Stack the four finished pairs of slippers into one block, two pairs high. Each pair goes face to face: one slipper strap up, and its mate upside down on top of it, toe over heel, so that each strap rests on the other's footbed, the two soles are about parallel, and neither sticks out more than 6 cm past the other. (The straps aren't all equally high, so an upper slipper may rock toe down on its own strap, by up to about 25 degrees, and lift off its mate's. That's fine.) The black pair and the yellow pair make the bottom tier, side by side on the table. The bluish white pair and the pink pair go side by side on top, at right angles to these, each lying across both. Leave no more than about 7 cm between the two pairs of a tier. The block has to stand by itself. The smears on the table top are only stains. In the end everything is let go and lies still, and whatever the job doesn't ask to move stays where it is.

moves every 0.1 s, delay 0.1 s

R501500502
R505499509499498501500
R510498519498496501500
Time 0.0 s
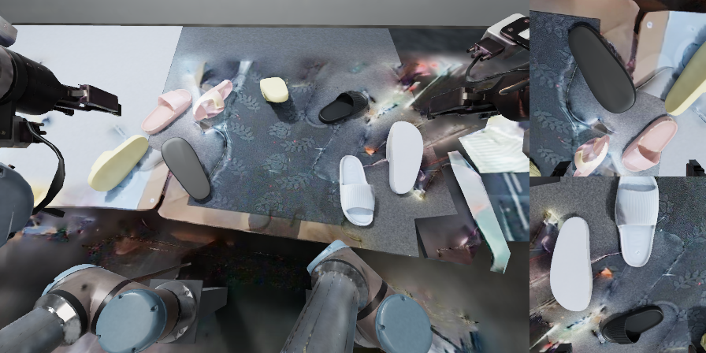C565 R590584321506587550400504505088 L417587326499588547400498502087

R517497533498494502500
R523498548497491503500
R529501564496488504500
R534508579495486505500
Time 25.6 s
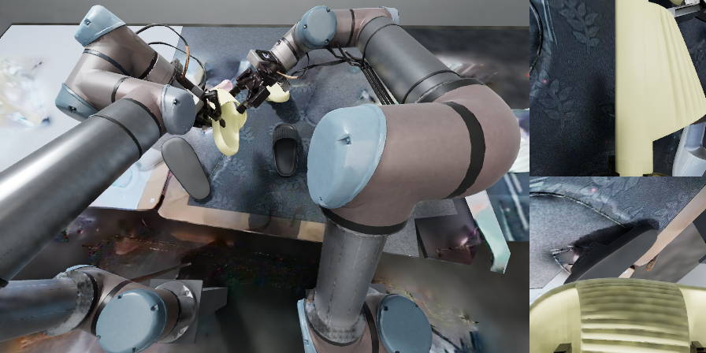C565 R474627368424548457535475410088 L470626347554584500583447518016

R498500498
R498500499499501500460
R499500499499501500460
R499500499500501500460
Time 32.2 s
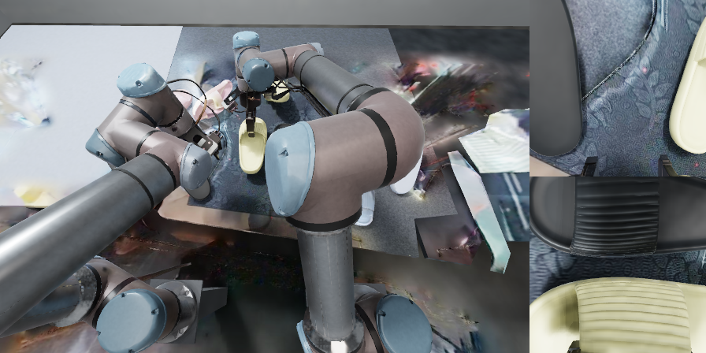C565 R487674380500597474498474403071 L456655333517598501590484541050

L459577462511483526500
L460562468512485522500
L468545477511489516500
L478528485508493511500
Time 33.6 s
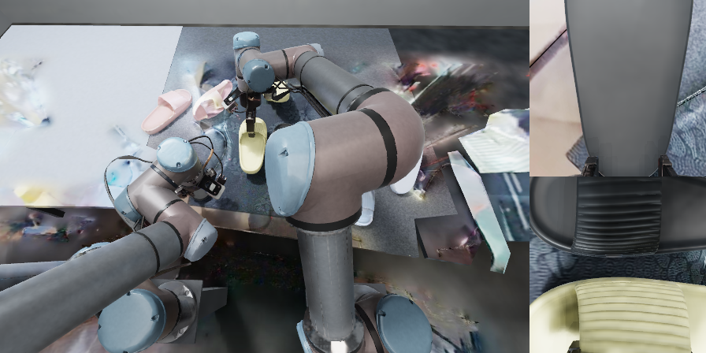C565 R487675380499597475498475403071 L443679321487598514582502557050

R498521500
R498521500
R498520499
R499516499
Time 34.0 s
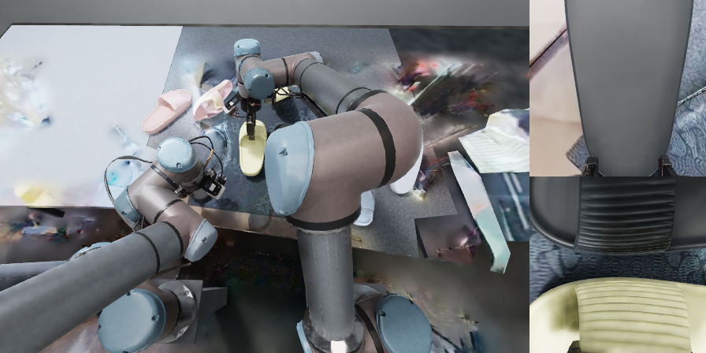C565 R487680380499597477498477403071 L443679321487598514582503557050

R499511499
R499508499500499500517
R499505499500499500517
R499504498500499500517
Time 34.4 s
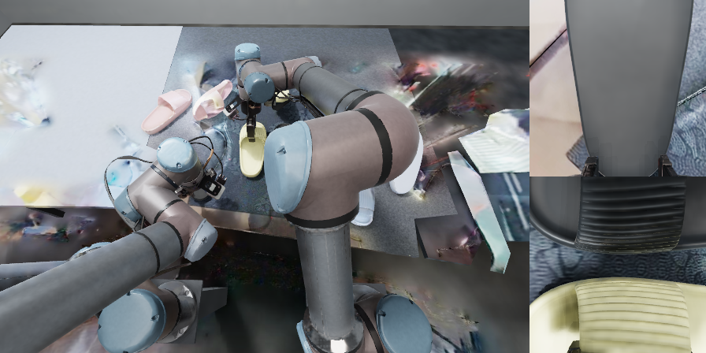C565 R487683380499597477498477403071 L443679321487598514582503557050

R500503498500499500517
R500495500500500500516
R500488502
R500467507
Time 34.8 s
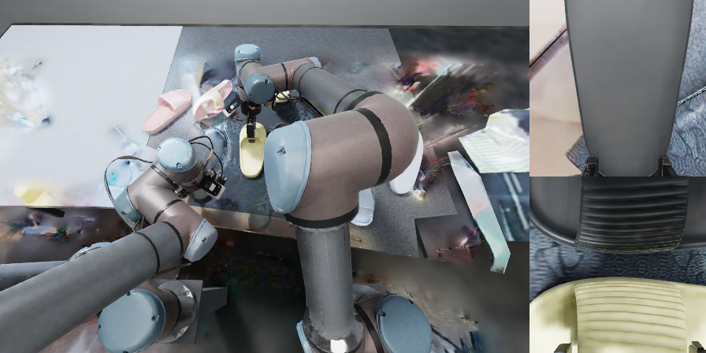C565 R487683380499597477499477403088 L443679321487598514582503557050

R500447512
R509432523501493502500
R518424532502485503500
R527419539503478505500
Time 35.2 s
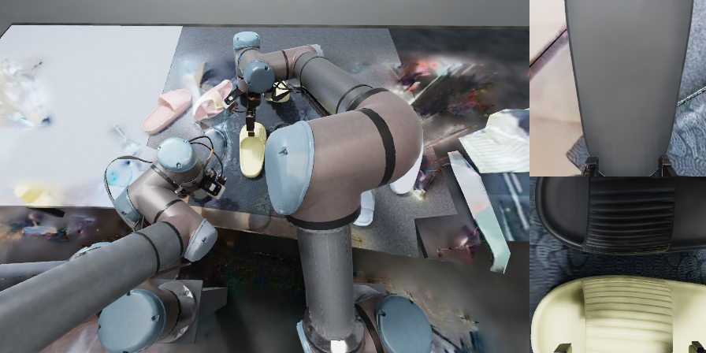C565 R488671384499597477502477403088 L443679321487598514582503557050

R524437532503481504500
R527436534503478505500
R520454524502464508500
R514468517502449511500
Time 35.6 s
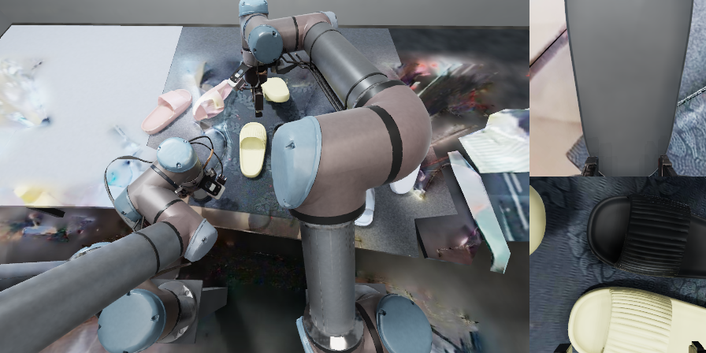C565 R494655393499598480521480404088 L443679321487598514582502557050

R508483510501435514500
R504492505501426515500
R502497502501421516500
R501499501501419517500
